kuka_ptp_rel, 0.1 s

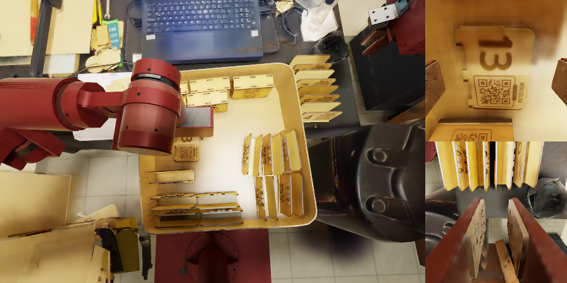R joints 39 61 6 -73 92 99 -47, 628 -318 206, -1 0 -100, 100 2 -1, 15. L joints -15 97 -7 -91 -71 99 -95, 484 68 50, 0 0 -100, 1 -100 0, 74. Base. Head 0 78. Camera 358 1 558, 21 0 -98, -1 -100 0

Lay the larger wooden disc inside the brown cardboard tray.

R: GRIP(13.1)
L: PTP_REL {A1 -2.56, A2 0.58, A3 -2.56, A4 -0.23, A5 -2.63, A6 2.42, A7 -0.62}
